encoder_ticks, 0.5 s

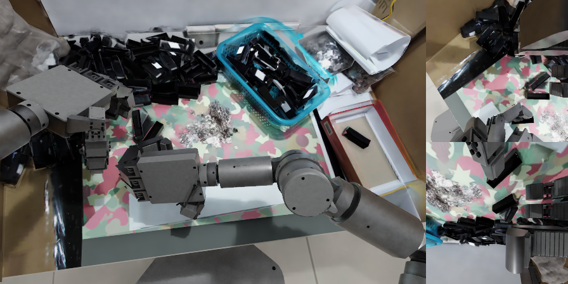R joints -68 118 -141 60 52 -36 74, 453 117 77, 61 -9 -79, -36 -92 -17, 46, tips -59 -64 138, -70 -117 137, -46 -135 136, -6 -90 65. L joints -107 -92 -104 112 -35 -82 -140, 485 231 160, -45 2 -90, 89 -6 -45, 121, tips -61 50 146, -92 187 128, -69 212 123, -11 105 33. Camera 276 105 655, 34 -17 -92, -12 -98 13
1273,3390,448,2732,2634,1641,2886,46,-59,-64,138,-70,-117,137,-46,-135,136,-6,-90,65,829,998,865,3318,1655,1113,452,121,-61,50,146,-92,187,128,-69,212,123,-11,105,33

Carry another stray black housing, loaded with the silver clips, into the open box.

1259,3396,466,2691,2676,1653,2804,49,-59,-64,138,-70,-117,136,-46,-134,135,-6,-90,64,833,997,866,3321,1651,1115,453,124,-61,51,146,-92,187,128,-69,212,123,-11,105,32
